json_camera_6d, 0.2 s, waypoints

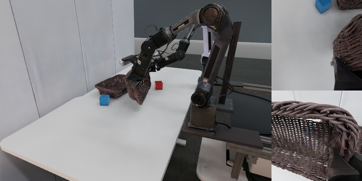R 62 -128 1128, -92 39 9, -6 -36 93, 13. L -4 -29 876, -28 69 67, 62 -41 68, 16. Camera 505, -1 -92 -40
{"right": {"position": [0.062, -0.128, 1.128], "rotation": [-0.399, -0.847, -0.352, -0.057, -0.360, 0.931], "gripper": 0.013}, "left": {"position": [-0.004, -0.029, 0.876], "rotation": [-0.737, -0.600, 0.311, 0.616, -0.406, 0.675], "gripper": 0.016}}

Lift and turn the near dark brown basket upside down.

{"right": {"position": [0.055, -0.147, 1.120], "rotation": [-0.300, -0.832, -0.468, -0.052, -0.475, 0.878], "gripper": 0.010}, "left": {"position": [-0.022, -0.045, 0.876], "rotation": [-0.490, -0.857, 0.158, 0.644, -0.235, 0.728], "gripper": 0.000}}
